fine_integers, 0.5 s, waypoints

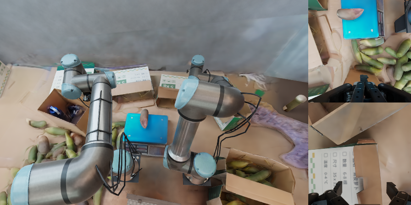R 578 -216 265, 6 -6 -100, -98 18 -7, 87. L 340 417 452, 0 0 -100, -99 11 0, 1. Camera -160 30 1272, 51 3 -86, 4 -100 -1
57785,-21628,26463,-20043,24066,-1282,8737,33962,41670,45224,20970,-23344,-34,58

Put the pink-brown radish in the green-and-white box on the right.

50767,-1333,22580,-27477,14964,-2124,8716,33976,41674,45230,20965,-23345,-35,17
